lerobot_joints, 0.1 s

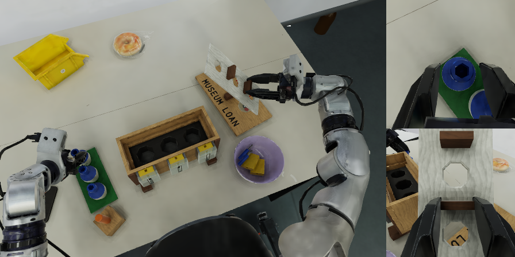R joints -55 -65 40 57 69 -11 85, 360 -239 185, 49 85 -18, 87 -49 1, 32. L joints -48 55 -16 11 -34 64 -32, 386 221 72, 57 -31 -76, -48 -88 0, 39. Camera 82 8 688, 40 -14 -91, -34 -94 0
{"right_j1.pos": -55.3, "right_j2.pos": -64.8, "right_j3.pos": 40.4, "right_j4.pos": 57.4, "right_j5.pos": 69.1, "right_j6.pos": -11.0, "right_j7.pos": 84.9, "right_grip.pos": 38, "left_j1.pos": -48.1, "left_j2.pos": 54.7, "left_j3.pos": -16.5, "left_j4.pos": 10.9, "left_j5.pos": -33.5, "left_j6.pos": 64.5, "left_j7.pos": -32.3, "left_grip.pos": 48}

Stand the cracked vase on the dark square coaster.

{"right_j1.pos": -55.3, "right_j2.pos": -64.8, "right_j3.pos": 40.4, "right_j4.pos": 57.4, "right_j5.pos": 69.1, "right_j6.pos": -11.0, "right_j7.pos": 84.9, "right_grip.pos": 0, "left_j1.pos": -47.7, "left_j2.pos": 54.7, "left_j3.pos": -16.6, "left_j4.pos": 10.8, "left_j5.pos": -33.6, "left_j6.pos": 64.6, "left_j7.pos": -32.2, "left_grip.pos": 40}
